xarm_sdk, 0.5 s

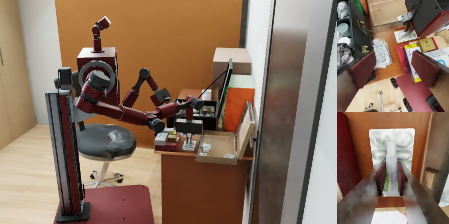R 514 37 21, 5 13 -99, 94 -34 0, 17. L 414 188 172, 49 -31 -81, -54 -84 -1, 58. Camera 129 -1766 887, 13 93 -34, 99 -14 0
right.set_servo_cartesian([514.5, 36.5, 21.0, 180.0, -8.0, 70.3])
right.set_gripper_position(155)
left.set_servo_cartesian([413.6, 188.0, 172.0, -179.6, -35.7, -32.8])
left.set_gripper_position(539)

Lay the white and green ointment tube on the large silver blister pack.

right.set_servo_cartesian([513.8, 36.3, 18.4, 180.1, -8.0, 70.7])
right.set_gripper_position(280)
left.set_servo_cartesian([413.5, 188.0, 171.8, -179.7, -35.7, -32.7])
left.set_gripper_position(535)
